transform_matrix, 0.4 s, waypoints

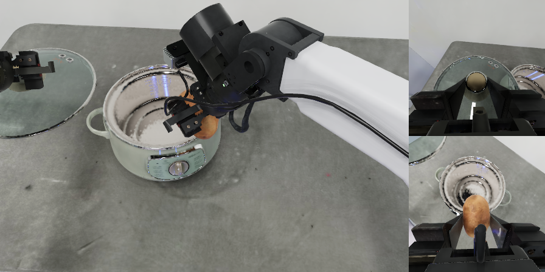R 340 48 197, 39 35 -85, 68 -74 0, 52. L 382 368 233, 79 15 -59, 18 -98 0, 45. Camera -34 -1 616, 61 6 -79, 10 -99 0
right matrix: 0.626 0.675 0.389 0.340 0.577 -0.737 0.351 0.048 0.524 0.004 -0.852 0.197; gripper: 0.052
left matrix: 0.582 0.182 0.792 0.382 0.107 -0.983 0.147 0.368 0.806 -0.001 -0.592 0.233; gripper: 0.045

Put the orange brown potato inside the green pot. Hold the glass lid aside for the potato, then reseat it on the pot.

right matrix: 0.581 0.717 0.384 0.348 0.599 -0.697 0.395 0.059 0.551 0.000 -0.834 0.200; gripper: 0.030
left gripper: 0.025
